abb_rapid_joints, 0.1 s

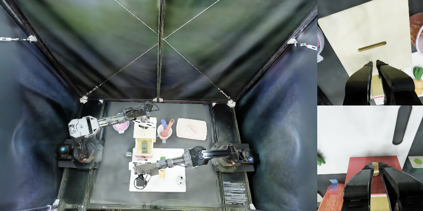R joints 12 52 -49 -15 91 -77, -56 86 72, 26 -2 -97, 1 100 -2, 6. L joints 23 13 -1 0 75 -53, 154 86 150, 1 -1 -100, -25 -97 1, 5. Camera -212 11 1236, 44 -1 -90, 2 -100 2
T_ROB_R: MoveAbsJ [11.5,51.8,-48.9,-14.5,90.7,-76.9], vmax, fine, tool0;
T_ROB_R: g_MoveTo 5.6;
T_ROB_L: MoveAbsJ [22.7,13.4,-0.7,-0.5,75.2,-53.1], vmax, fine, tool0;
T_ROB_L: g_MoveTo 5.2;

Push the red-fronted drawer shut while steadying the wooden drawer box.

T_ROB_R: MoveAbsJ [12.2,52.1,-48.2,-14.7,89.6,-76.2], vmax, fine, tool0;
T_ROB_R: g_MoveTo 4.4;
T_ROB_L: MoveAbsJ [22.6,13.9,0.0,-0.3,74.4,-53.3], vmax, fine, tool0;
T_ROB_L: g_MoveTo 4.5;
